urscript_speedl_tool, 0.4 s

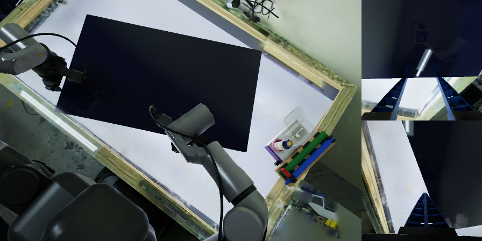R 48 866 106, 0 100 0, 51 0 86, 0. L -446 908 349, -2 100 0, -21 -1 -98, 70. Camera 927, 4 98 20, 100 -4 0

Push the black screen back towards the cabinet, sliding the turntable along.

speedl(in_tool([0.000, 0.000, 0.000, 0.00, 0.00, 0.00]), a=5) # right
rq_move(255) # right
speedl(in_tool([0.022, -0.010, 0.000, 0.00, 0.00, 0.00]), a=5) # left
rq_move(79) # left
